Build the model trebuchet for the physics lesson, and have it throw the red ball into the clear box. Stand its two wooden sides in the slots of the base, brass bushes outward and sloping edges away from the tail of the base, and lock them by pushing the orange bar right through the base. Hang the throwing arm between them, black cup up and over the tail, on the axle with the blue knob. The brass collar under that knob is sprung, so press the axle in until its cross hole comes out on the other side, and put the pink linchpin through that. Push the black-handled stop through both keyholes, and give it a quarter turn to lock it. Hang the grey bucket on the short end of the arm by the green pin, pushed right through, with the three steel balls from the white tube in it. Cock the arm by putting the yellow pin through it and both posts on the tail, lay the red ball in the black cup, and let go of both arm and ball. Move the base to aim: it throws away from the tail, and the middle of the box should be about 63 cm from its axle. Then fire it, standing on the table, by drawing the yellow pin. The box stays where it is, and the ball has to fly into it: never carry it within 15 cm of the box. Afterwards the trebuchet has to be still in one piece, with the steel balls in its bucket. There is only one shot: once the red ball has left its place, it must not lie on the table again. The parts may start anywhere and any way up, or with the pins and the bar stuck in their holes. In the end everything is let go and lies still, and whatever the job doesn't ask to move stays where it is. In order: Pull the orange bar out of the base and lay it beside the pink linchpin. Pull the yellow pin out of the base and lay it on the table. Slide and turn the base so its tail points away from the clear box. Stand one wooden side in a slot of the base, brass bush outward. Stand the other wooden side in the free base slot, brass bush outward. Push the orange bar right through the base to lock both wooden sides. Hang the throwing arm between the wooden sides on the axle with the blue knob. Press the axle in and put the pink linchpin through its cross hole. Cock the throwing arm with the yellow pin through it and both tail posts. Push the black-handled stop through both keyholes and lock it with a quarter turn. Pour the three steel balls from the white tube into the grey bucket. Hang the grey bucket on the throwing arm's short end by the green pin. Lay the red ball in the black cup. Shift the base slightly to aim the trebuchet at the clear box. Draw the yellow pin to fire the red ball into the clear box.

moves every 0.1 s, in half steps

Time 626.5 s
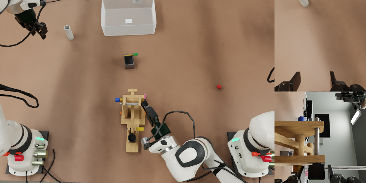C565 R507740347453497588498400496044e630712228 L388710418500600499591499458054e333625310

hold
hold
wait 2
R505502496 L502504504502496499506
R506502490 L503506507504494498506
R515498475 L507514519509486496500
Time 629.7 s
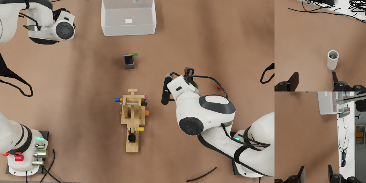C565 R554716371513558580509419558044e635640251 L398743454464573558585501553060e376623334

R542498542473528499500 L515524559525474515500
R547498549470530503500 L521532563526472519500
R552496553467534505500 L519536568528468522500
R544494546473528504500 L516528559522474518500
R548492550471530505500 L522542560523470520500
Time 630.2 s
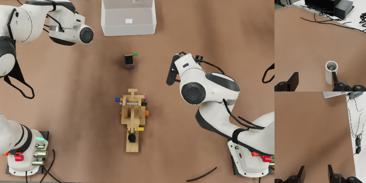C565 R563716380522571567523430567044e632633259 L399749462447561559575501566060e390631345

R554494554469534506500 L520552561523466520500
R545494545476528505500e478456566 L516542552519470517500e580582566
R549492552472530506500e479454574 L520556552520470519500e588602574
R555492556469534510500 L521568554521466521500
R546492547475528507500 L515558546517472517500
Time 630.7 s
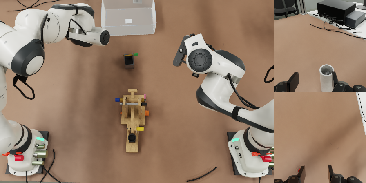C565 R573715388526582551539442572044e630628267 L401757469431549553562502579060e404644355

R552492555473530508500 L517562545514474516500
R558490557472532511500 L515564542514476516500
R548492546476528509500 L513546532512480512500
R554490554475530512500e487468577 L512540525511484508500
R559490559473532513500 L511534519508488507500
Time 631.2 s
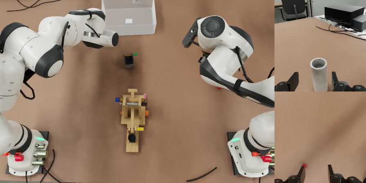C565 R582713396525590536555456571044e628623276 L402767474422541548553502585060e413659362

R549492548476526511500 L509522514507490506500
R554492554476530514500 L506512508506492504500
R560492558475534516500 L506506504505494502500
R551492547479528512500 L505504502504494500500
R557490555476528516500 L504502500504494500500
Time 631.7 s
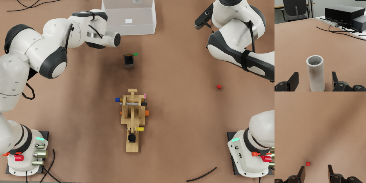C565 R591712404519596522571472564044e628620286 L403768476421539547552502585060e414663364

R560490558475530516500 L502502499504494500500
R553492548479526512500 L502504499
R555492551480526514500 L502506499
R550494545482524513500 L502504499
R548494541482524513500
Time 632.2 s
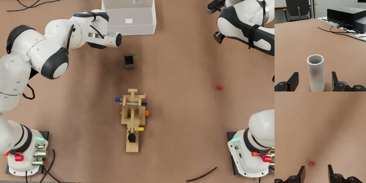C565 R598711412510599511582486555044e628618295 L403769475420538546550500587060e415665364

R543494535485520509500e508492560
R539494530486518509500e509494556
R532496527486514507500
R528498522487512506500
R525498519487512506500
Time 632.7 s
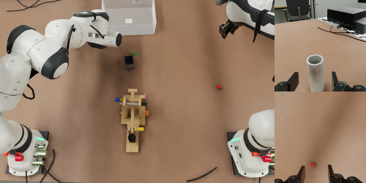C565 R603710417504600506587494549044e629617300 L403769476420538546550500587060e415665365

R524498518488510503500
R521498512490508502500
R524498513490508502500
R526498512490510502500
R526498512489508501500
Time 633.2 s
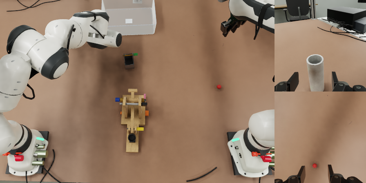C565 R605709419500600504589498545044e629617303 L403769476420538546550500587060e415665365

R525500510491506500500
R521500508490504498500
R520502504492504497500
R520500504492504497500
R520500504492504497500
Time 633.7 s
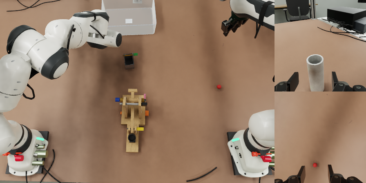C565 R606709419499600502590500544044e630616304 L403769476420538546550500587060e415665365

R518500505495504498500
R514502507
R509502505
R504500500
hold
